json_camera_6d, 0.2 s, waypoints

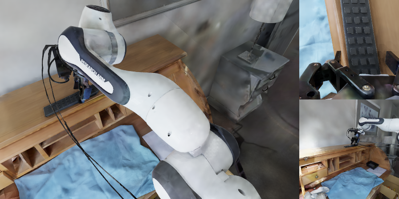R -278 -18 750, -38 71 59, -45 -70 55, 77. Camera 1171, 0 -68 -74
{"arm": {"position": [-0.278, -0.018, 0.750], "rotation": [-0.809, 0.056, -0.585, -0.448, -0.701, 0.554], "gripper": 0.077}}

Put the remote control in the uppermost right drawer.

{"arm": {"position": [-0.287, -0.012, 0.753], "rotation": [-0.805, 0.026, -0.592, -0.441, -0.694, 0.569], "gripper": 0.077}}
